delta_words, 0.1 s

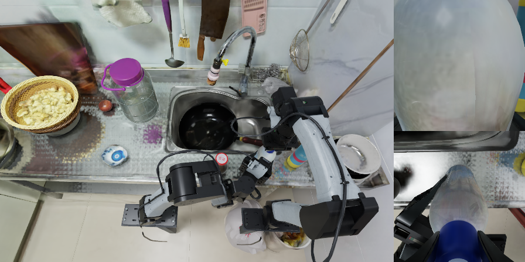R 248 645 298, -1 100 4, 100 1 -3, 30. L 248 741 299, 63 3 78, 78 0 -63, 62. Camera 845, -1 87 49, 100 1 0

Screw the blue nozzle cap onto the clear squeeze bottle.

R right 1 down 13 near 1 tipnear 1 cw 23 close 11 L left 1 ccw 1 close 17
